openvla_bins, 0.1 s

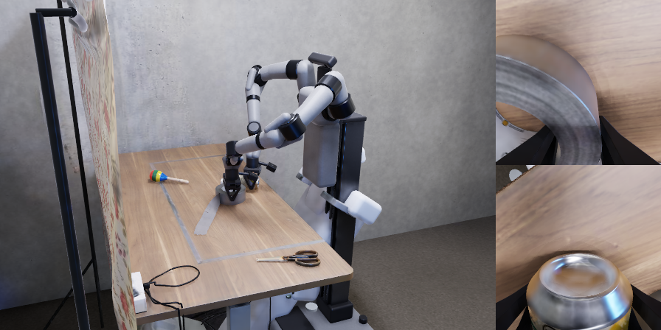R 21 90 2064, 0 94 34, -18 33 -93, 64. L -69 136 1917, -2 92 39, 17 38 -91, 34. Camera 818, 0 -94 -34

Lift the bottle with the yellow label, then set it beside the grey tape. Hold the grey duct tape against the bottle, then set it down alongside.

128 128 128 128 128 128 254 128 127 128 129 128 128 158
